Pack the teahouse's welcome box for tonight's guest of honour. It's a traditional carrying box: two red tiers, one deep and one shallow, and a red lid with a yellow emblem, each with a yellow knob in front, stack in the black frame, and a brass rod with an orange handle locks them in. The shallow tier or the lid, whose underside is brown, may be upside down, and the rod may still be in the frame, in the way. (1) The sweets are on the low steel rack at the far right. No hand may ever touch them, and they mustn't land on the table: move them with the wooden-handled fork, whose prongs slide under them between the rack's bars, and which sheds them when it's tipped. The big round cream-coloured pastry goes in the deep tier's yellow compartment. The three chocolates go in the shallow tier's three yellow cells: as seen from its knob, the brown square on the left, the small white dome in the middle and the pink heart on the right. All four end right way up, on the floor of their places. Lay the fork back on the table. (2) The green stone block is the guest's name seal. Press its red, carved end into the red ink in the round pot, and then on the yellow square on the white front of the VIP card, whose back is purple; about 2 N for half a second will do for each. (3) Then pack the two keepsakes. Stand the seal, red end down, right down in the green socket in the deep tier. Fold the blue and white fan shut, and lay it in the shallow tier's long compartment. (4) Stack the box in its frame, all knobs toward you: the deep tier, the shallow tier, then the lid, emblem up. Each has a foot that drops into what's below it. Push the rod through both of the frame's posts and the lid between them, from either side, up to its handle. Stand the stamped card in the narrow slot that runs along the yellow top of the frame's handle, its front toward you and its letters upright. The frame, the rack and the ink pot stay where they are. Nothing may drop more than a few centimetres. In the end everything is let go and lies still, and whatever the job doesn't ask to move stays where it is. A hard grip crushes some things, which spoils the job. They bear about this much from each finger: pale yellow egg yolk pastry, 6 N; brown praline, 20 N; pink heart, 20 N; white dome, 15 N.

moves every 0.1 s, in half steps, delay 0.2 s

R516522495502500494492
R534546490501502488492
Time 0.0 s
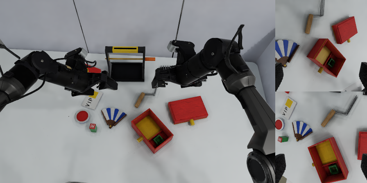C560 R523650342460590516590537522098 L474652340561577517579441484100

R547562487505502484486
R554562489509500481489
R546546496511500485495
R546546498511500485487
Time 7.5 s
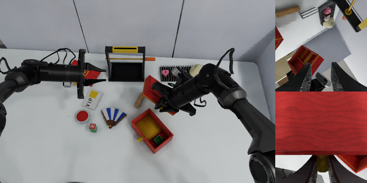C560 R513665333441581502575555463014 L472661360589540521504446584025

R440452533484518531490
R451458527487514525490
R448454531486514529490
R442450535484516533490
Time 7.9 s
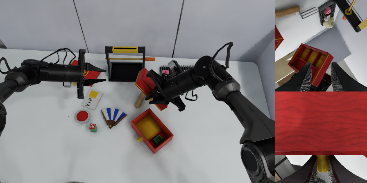C560 R505661338432573503563560451014 L472661360589540521504446584025

R451458529487512527490
R448454531486514529490
R444450539484516533490
R456456530487512527490
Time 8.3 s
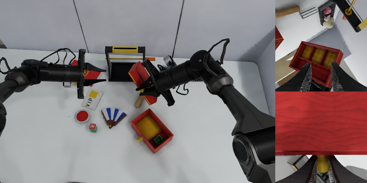C560 R499658343424565503552563442014 L472661360589540521504446584025

R454452534488514529490
R448448543486518533490
R441442553482522539490
R443440555480524539490
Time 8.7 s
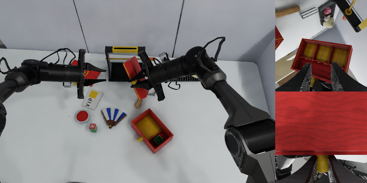C560 R491654349416555505537563432014 L472661360589540521504446584025

R460450540488518531490
R468452536489516527490
R472454536491514526490
R474452533491512526490
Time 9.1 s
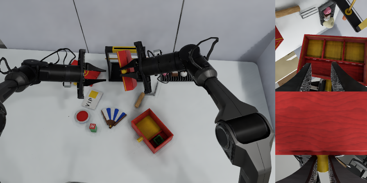C560 R484650358410541512517559421014 L472661360590540521504446584025

R479458525495510520490
R483460521495508518490
R485460519497508518490
R487460519497506516490
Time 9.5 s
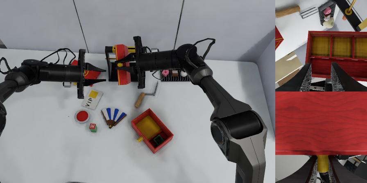C560 R481649362408535515508556418014 L472661360590540521504446584025

R489462517497506516490
R491462513499504514490
R493464514499504514490
R495464516499506514490
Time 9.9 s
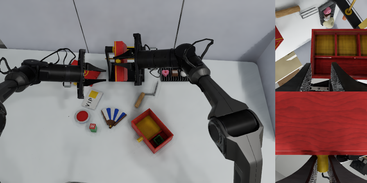C560 R480647365406530518501554416014 L472661360590540521504446584025

R497464514501506512490
R498466508501504510490
R498468504502500508490
R498468500502500508490
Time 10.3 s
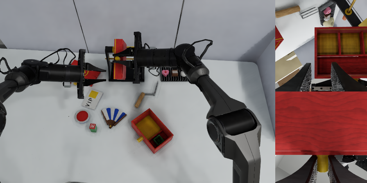C560 R479647367406528520497552415014 L472661360590540521504446584025

R498470500504500508490
R498470498504500506490
R498474498504498506490
R500478498
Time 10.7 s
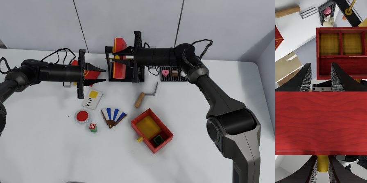C560 R479646367406526521496551414014 L472661360590540521504446584025

R500482498
R500490496
R500494498
hold
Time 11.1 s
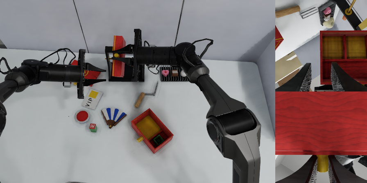C560 R479644367405525520495552415014 L472661360590540521504446584025

hold
hold
hold
hold
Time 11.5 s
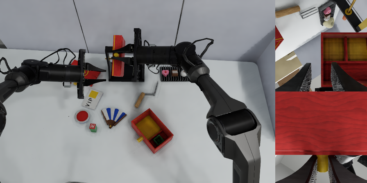C560 R478643367405524520496553415014 L472661360590539521504446584025

L516506503
L528510507500500502500
L526510509
L527512511
L525510515
L525510515
L521508513
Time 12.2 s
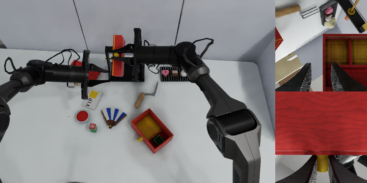C560 R478643367405524520496553415014 L476663360589540520505446584025

L519508511
L519508513
L521508513
L515504511
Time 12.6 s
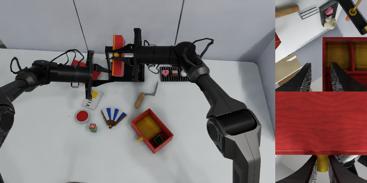C560 R478643367405524520496553415014 L479664361589540520505446584025

L511504509
L511502509
L508502508
L506500508
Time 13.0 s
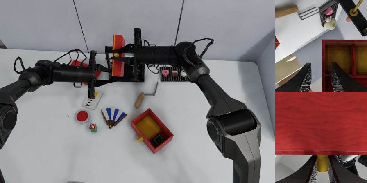C560 R478643367405524520496553415014 L480665362589540520505446584025

L504500508
L504500508
L504500508502498502475
L504502504500498502475
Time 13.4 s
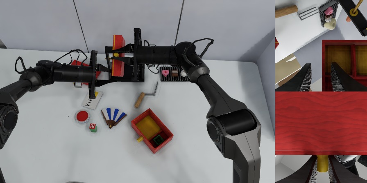C560 R478643367405524520496553415014 L481665362589540520505446584025

L502500502500498502490
hold
hold
hold
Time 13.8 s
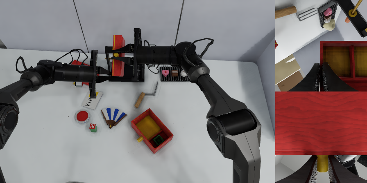C560 R479643367405524520496553415014 L481665362589541521505446584003

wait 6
R500500500500502500522
R500500500500502500522
R500500498500500500516
L500496494
L500496494
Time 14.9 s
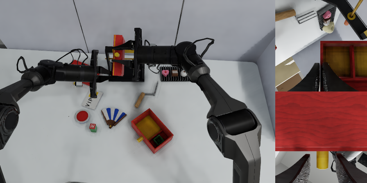C560 R479643367405524521495553415035 L481666363588542523504446584003

L500496496
L500496496
R518498495 L500496498
R536494490502500498500
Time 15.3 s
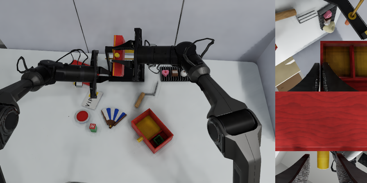C560 R479643367405524520495553415035 L481666363588542522505446584003

R555496475504498494500
R572498464503498490500
R578506452505496484500 L508490498504504504497
R573514444507494478500 L516482495509508510497
